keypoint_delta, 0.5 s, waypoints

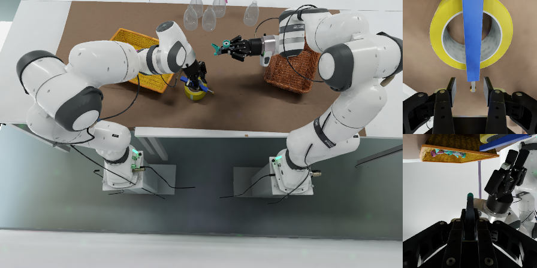R 104 859 707, -100 3 -8, 8 -6 -100, 16. L 7 956 582, 39 91 -14, 49 -7 87, 41. Camera 1054, 0 94 33, 100 0 0

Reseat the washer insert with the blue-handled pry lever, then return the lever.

R506497502501491487498495519 L509504503498501496503499503
